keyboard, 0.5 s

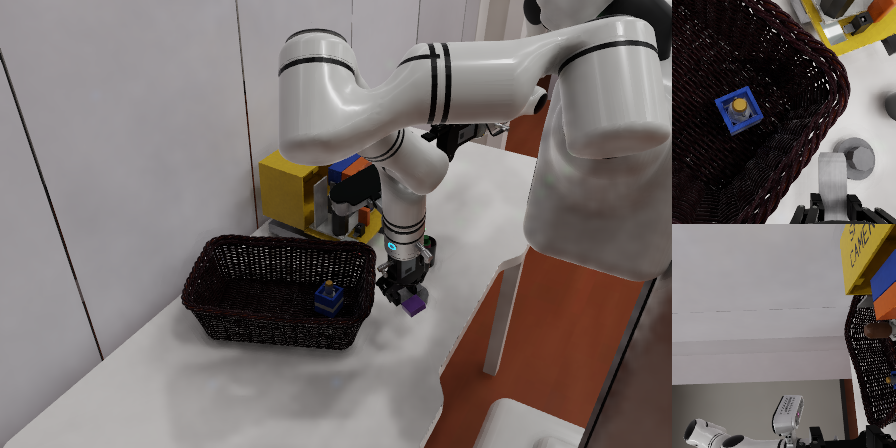R 164 507 936, -71 0 -70, 0 100 0, 42. L 109 654 722, 9 95 31, 83 -24 50, 26. Camera 731, 0 58 81, 100 0 0

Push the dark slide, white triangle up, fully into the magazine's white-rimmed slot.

R> d1 s1 L> d9 r40 w23 i13 q5 l14 x26
